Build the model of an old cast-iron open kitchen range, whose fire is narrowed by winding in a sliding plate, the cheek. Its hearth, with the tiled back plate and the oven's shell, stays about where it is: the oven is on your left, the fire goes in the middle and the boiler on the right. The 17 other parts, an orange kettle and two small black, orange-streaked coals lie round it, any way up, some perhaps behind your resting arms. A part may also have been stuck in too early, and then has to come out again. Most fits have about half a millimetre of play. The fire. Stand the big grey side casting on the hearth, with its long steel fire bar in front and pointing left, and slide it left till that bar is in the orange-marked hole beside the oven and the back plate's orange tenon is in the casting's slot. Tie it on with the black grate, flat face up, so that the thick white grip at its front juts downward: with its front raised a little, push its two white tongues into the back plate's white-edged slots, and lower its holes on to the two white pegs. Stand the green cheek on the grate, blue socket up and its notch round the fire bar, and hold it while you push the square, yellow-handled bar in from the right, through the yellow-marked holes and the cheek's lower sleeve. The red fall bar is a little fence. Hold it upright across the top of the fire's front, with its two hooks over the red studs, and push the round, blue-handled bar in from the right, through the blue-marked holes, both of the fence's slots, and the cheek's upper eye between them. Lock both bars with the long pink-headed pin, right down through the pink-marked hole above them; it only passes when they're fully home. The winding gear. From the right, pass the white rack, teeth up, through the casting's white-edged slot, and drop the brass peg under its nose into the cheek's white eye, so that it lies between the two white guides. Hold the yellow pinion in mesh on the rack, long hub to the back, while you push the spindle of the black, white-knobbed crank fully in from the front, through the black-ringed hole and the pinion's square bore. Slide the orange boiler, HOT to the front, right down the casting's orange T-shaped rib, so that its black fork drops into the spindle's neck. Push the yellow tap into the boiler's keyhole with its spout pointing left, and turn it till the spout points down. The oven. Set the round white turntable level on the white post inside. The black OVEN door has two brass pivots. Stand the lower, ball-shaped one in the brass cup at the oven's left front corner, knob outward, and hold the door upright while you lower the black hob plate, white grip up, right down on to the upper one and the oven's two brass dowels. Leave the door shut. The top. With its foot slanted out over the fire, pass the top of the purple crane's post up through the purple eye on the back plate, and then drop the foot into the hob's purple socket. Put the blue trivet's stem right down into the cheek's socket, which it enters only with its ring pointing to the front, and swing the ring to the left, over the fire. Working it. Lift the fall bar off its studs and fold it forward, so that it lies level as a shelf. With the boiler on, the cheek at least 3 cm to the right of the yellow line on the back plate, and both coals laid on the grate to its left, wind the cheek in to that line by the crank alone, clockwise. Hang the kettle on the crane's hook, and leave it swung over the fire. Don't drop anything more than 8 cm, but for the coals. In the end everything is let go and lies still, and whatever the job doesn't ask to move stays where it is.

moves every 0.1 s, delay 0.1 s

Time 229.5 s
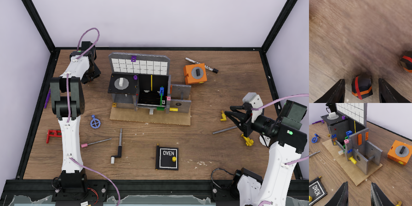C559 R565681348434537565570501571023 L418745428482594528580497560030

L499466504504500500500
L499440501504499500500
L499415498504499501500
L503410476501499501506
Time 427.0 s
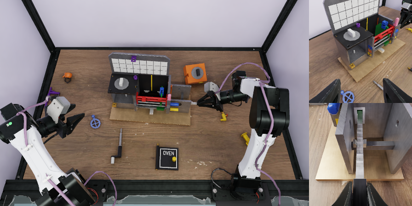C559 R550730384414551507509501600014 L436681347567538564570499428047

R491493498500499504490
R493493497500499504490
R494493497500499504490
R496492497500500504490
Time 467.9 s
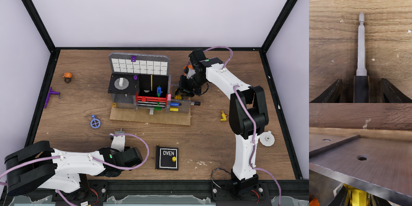C559 R528726392454589507588546491019 L465745336500577564600499501034

L504492502501500499476
L507484503501500498485
L506470503501500498485
L505457503501500498485
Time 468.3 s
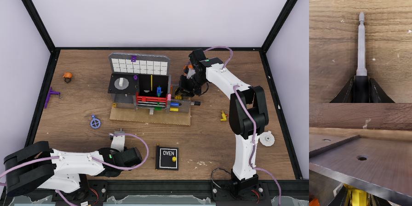C559 R528726392454589507588546491019 L465744336501577564600498501017

L503441502
L497434499
L518448498499501495490
L539466498498502488490
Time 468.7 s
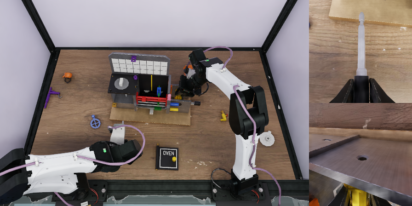C559 R528726392454589507588546491019 L469727338507574567600490501017

L560489498497503481490
L575498499498503475490
L587496503499503467490
L595489506501503462490
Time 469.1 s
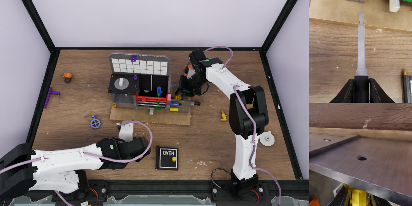C559 R528726392454589507588546491019 L481726337516576564598481498017

L598484507501503460490
L599481506502503459490
L599479505502503459490
L597477505501503459490
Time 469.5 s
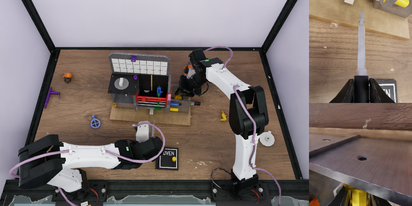C559 R528726392454589507588546491019 L503729339536569562590457496017

L580474518502502465490
L562472531502502471490
L543470535503501478490
L529473535503501484490
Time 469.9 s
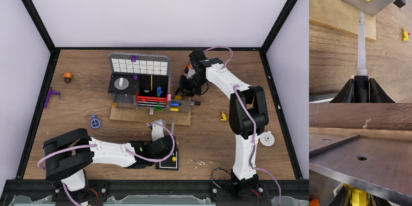C559 R528726392454589507588546491019 L521729343552559562578437495017

L521481522503502490490
L516489511502503494490
L514491505501503495490
L513489504501503495490
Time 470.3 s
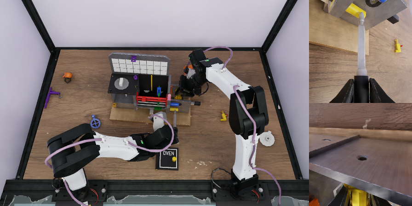C559 R528726392454589507588546491019 L523728350555556562574433496017

L513487504502502495490
L513487504502502495490
L513486503502501495490
L513487503502501495490
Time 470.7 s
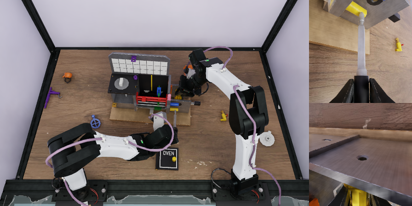C559 R528726392454589507588546491019 L523728350555557561574433495017

L513486504502501495490
L513486503502501495490
L513486503502501495490
L513487503502501495490
L513487503502501495490
L513487504502501495490
L513486504502501495490
L513487503502501495490
L513486504502501495490
L513486504502501495490
L513487504502501495490
L513487503502501495490
L513486504502501495490
L513486504502501495490
L513486504502501495490
L513486503502501495490
L513487503502501495490
L511488503502501495490
L510490502502501496490
L509491502502501496490
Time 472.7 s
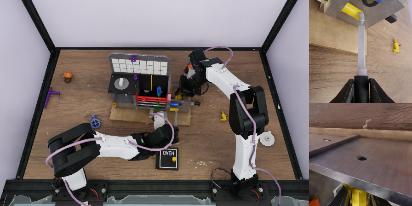C559 R528726392454589507588546491019 L524727351556556562573432495017

L509491502502501496490
L509492502502501497490
L508492502502501497490
L508493502501501497490
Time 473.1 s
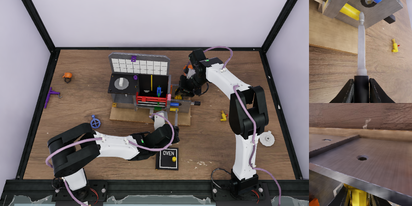C559 R528726392454589507588546491019 L524727351556555562573432495017

L508492502501501497490
L508492502501501497490
L508492502501501497490
L508492502501500497490
L508492502502500497490
L508492502502500497490
L508492502502500497490
L508492502502500497490
L508492502502500497490
L507492503501500497490
L505493503501500497490
L503495502
L501498500
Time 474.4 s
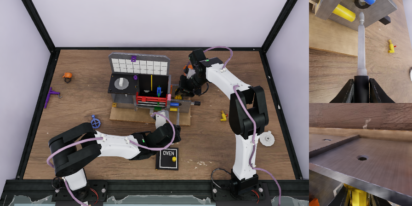C559 R528726392454589507588546491019 L526726351558553562571430494017

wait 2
L501499502
L501499504500500501490
L501499507
L501499509
L500501510499499502490
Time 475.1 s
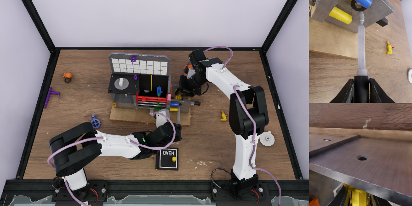C559 R528726392454589507588546491019 L527725352558552563571430493017

L500503509499499503490
L500503505499500503490
L498505501498500503490
L496506499498501503490
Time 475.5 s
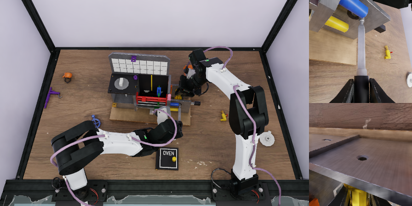C559 R528726392454589507588546491019 L528724355557551564570429494017

L496506499498500503490
L496505500498500503490
L496505500498500503490
L497505499498501503490
L497505500498500502490
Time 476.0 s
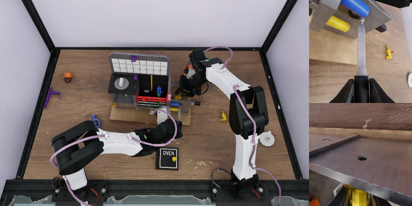C559 R528726392454589507588546491019 L527724355557552564571430494017

L497504500
L497504500
L497504500
L497504500
L497504500
L498504499
L499503499
L500502499
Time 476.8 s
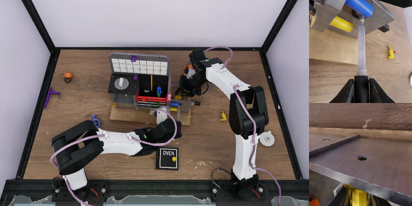C559 R528726392454589507588546491019 L527725355556553563572431495017

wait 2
L500501500500501500490
L500502502
L500502502
L500502501
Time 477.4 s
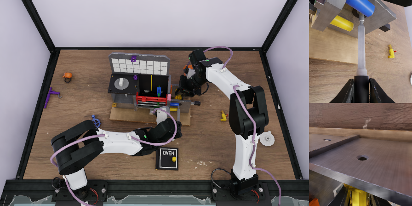C559 R528726392454589507588546491019 L527725355556554563572431495017

hold
hold
hold
L501500503500501501490
L501501506
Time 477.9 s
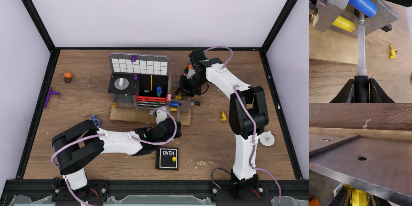C559 R528726392454589507588546491019 L526725356556554562572431495017

L501500506
L500501506500501502490
L500501506500501503490
L500502508500501503490
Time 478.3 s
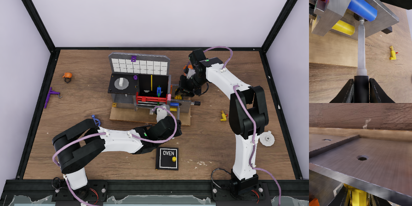C559 R528726392454589507588546491019 L527726357556555562573432495017

L500502509500501503490
L499503508499501503490
L499502509500500503490
R501501498 L499501508
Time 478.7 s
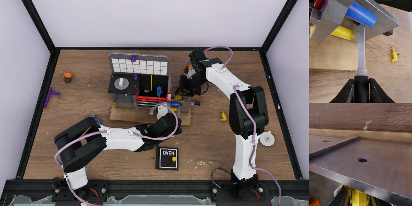C559 R528726393454589508588546491019 L527726359556556562574433494017

R501501496 L499502510
R501501495 L500501511500500502490
R501501495 L500501512
R501502493496499500500 L500501513
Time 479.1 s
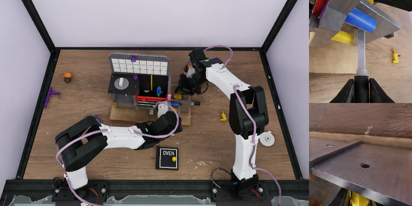C559 R528726394454588511588547492019 L527726361555557562575434494017

R501502491496499500500 L500500500
R501502491496500500500
R501502491495500500500
R501502491495500500500
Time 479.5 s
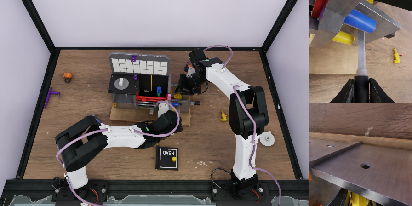C559 R528726394454588511588547493019 L527726361554557561576435494017

R501502491496500500500
R501502491495500500500 L499499500501498497490
R501502491495500500500 L499499500501498497490
R501502491495500500500 L499499500501498497490
R501502491496500500500 L499499500501498497490
R501502491496500500500 L499499500501498497490
R501502492496500500500 L499499501501498497490
R501502491496500500500 L499499501
R501502492496500500500 L499499501
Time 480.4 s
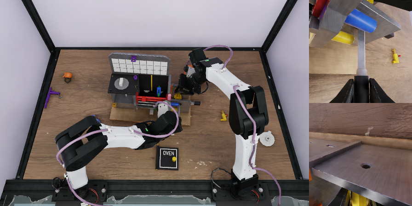C559 R528726394454588511588547493019 L527726361555556562575434494017

R501502492496500500500 L499499501
R501502492496500500500 L498499501
R501502492496500500500 L498499501
R502502492496500500500 L498499501
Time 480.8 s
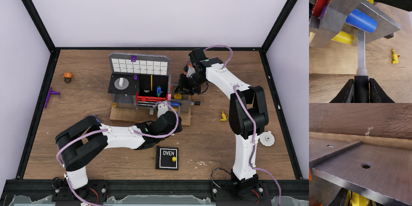C559 R528726394454588511588547493019 L527726361556556562574433494017

R501502492496500500500 L499499501
R501502492496500500500 L498499501
R501502492496500500500 L498499501
R501502492496500500500 L498499502
R501502492496500500500 L498499502
R501502492496500500500 L498499501
R501502492496500500500 L499499501
R501502493496500500500
R501502493496500500500 L499499501
R501502493496500500500 L498499501
R501502493497500500500 L499499501
